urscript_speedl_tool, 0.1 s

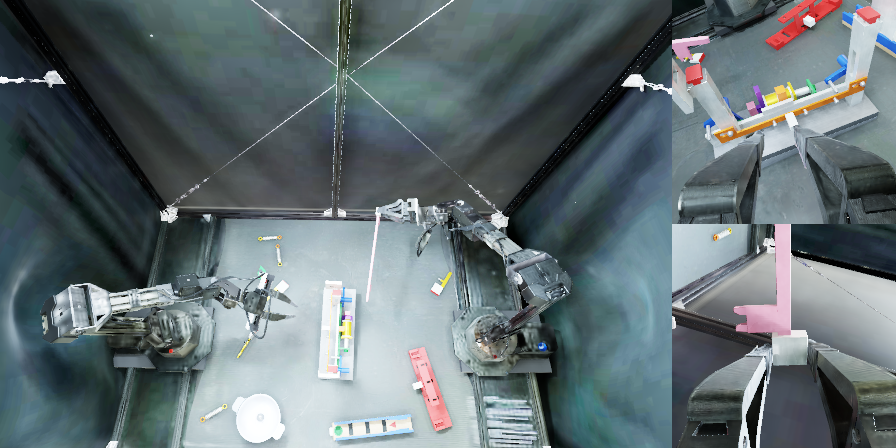R 159 1007 546, -97 25 7, -26 -95 -20, 23. L -92 1051 262, 91 38 -18, -29 25 -93, 20. Camera 1244, 2 89 45, 100 -2 0

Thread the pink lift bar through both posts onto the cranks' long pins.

speedl(in_tool([0.013, -0.111, 0.060, -0.28, 0.26, 0.17]), a=5) # right
rq_move(255) # right
speedl(in_tool([0.000, 0.000, 0.000, 0.00, 0.00, 0.00]), a=5) # left
rq_move(178) # left
